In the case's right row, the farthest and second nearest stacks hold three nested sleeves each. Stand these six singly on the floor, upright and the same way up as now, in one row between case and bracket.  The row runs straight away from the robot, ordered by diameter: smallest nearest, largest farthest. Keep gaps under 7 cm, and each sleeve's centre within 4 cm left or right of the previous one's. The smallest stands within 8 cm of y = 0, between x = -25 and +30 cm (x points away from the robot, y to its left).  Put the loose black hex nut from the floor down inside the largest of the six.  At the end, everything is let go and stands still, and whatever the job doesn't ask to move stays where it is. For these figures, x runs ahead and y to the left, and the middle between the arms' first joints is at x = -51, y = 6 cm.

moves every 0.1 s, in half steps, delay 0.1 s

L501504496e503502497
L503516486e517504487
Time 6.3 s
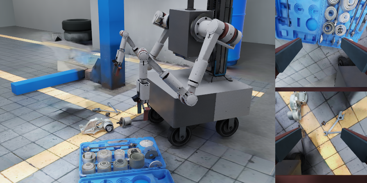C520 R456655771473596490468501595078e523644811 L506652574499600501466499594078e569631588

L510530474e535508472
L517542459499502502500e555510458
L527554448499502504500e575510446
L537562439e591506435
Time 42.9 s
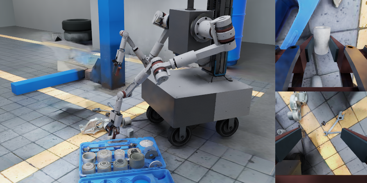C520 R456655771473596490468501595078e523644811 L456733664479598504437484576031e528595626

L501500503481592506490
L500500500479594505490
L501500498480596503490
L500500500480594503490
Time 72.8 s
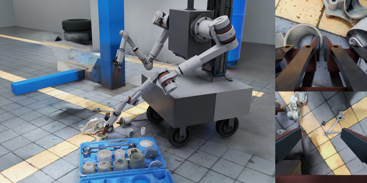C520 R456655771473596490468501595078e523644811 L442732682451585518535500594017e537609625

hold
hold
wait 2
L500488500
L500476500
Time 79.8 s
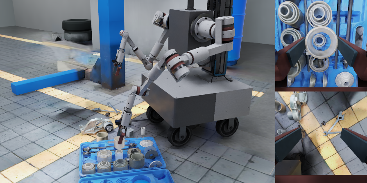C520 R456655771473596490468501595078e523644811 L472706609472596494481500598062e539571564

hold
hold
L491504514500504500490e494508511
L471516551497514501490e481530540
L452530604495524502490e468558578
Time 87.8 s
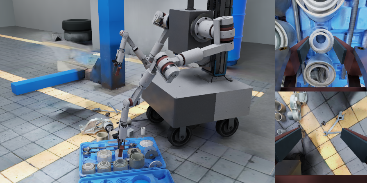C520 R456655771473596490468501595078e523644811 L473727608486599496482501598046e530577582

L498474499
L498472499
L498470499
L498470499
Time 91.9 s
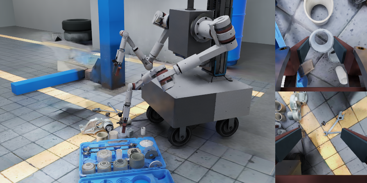C520 R456655771473596490468501595078e523644811 L476727681485599500505501600046e533603620

L497516514e513520524
L498516510e514522520
L498522510
L499522508
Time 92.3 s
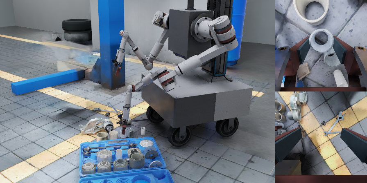C520 R456655771473596490468501595078e523644811 L476731683485599500505501600046e536607624

L501516504
L501512503
L500506500500500500517
L500502500500500500517
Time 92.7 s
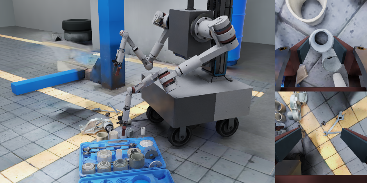C520 R456655771473596490468501595078e523644811 L475734684485599500505500600047e537609628

L500500500500500500514
hold
hold
hold
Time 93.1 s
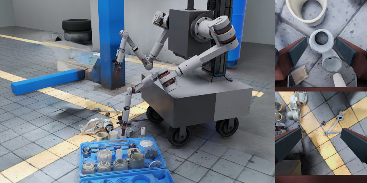C520 R456655771473596490468501595078e523644811 L475734684485599500505501600061e537608628

hold
L500488500
L500478500
L500472500
L498470499
L498472499
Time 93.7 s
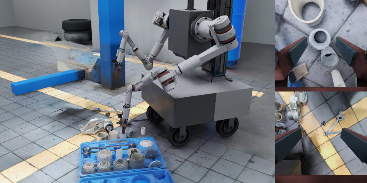C520 R456655771473596490468501595078e523644811 L476730685485599500506500600061e535606625

L498474499500500500490
L498476499500500500490e499498485
L498486499500500500493e503504491
L500496500
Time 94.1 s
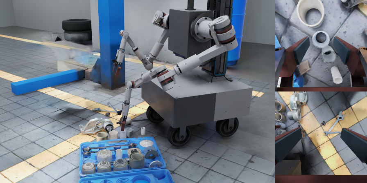C520 R456655771473596490468501595078e523644811 L474724685485599500505500600052e534604622

hold
hold
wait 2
L496500477499498497500e497494486
L488502415498496495500e490480452
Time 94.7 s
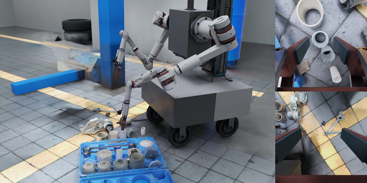C520 R456655771473596490468501595078e523644811 L475724684486599501505500600052e534604620

L481500340495492490500e483460407
L478490279494486487500e483440377
L480472257496480488500e491424361
L490458258500476489500e502416360
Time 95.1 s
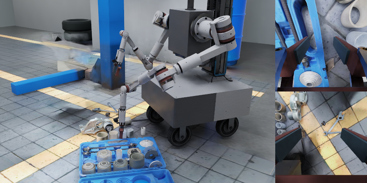C520 R456655771473596490468501595078e523644811 L473722643496600497496503600052e532593599

L498450289503476492500e511418374
L502452337504480495500e516432402
L504468401503488497500e513458441
L501486462e506482477
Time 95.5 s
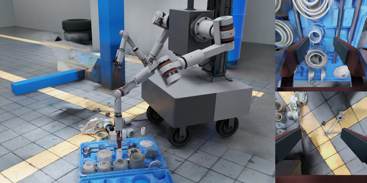C520 R456655771473596490468501595078e523644811 L473714611500600499483501599052e533581579

L501498492
L500500500
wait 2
L500512500
L500524500
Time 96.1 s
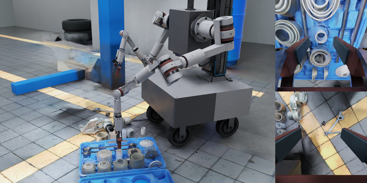C520 R456655771473596490468501595078e523644811 L473713608500600500482500598052e534580577

L502530501
L503526499
L502526501
L500528500
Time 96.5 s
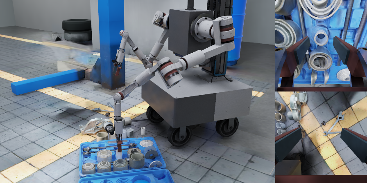C520 R456655771473596490468501595078e523644811 L473719608501600500482500598052e534583579

L502528501
L502526501
L501516503500500500473
L501506503500500500473
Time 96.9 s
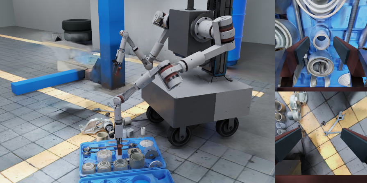C520 R456655771473596490468501595078e523644811 L473724608501600500482500598047e535587582

L500500500500500500482
L500500500500500500491
L500500500500500500491
L500500500500500500491
L498490499
L496480499
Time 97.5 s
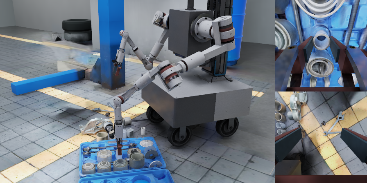C520 R456655771473596490468501595078e523644811 L473724608501600500482500598034e535587582

L496472499
L498470499
L498470499
L498470499
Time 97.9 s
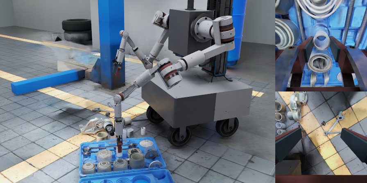C520 R456655771473596490468501595078e523644811 L473720609501600500483500598034e534584580

L498480499
L498480499
L500476500
L498472499
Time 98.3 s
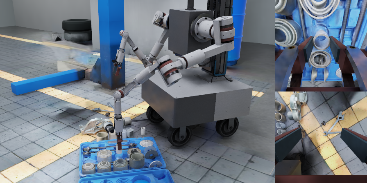C520 R456655771473596490468501595078e523644811 L473715609501600500483500598034e534580577

L498470499
L498480499
L499492497
hold
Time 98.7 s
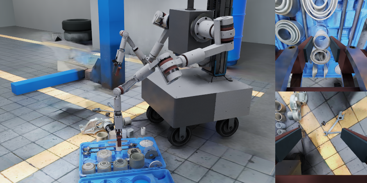C520 R456655771473596490468501595078e523644811 L473710608501600500483500598034e534577576

hold
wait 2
L510508536499502497490e495510515
L538524624498512495490e481532557
L574536731498522493490e473558605
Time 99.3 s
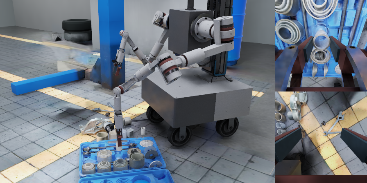C520 R456655771473596490468501595078e523644811 L475711613502600498484503599034e533578579

L606532800499528496490e474574642
L569514691501518498490e486546591
L572498683504518501490e495542590
L581486710504516508490e500546606
